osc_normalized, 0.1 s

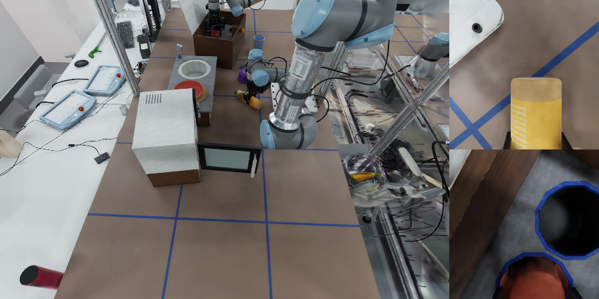R 510 -525 129, 0 2 -100, -96 -28 0, 79. L 260 59 27, 0 0 -100, 64 77 0, 55. Camera 380 1125 1014, 2 -57 -82, -100 -4 0

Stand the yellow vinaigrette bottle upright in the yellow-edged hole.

[0.000, 0.000, 0.023, 0.000, 0.000, 0.000, -0.79, 0.001, -0.001, 0.014, 0.000, 0.000, 0.000, 0.66]
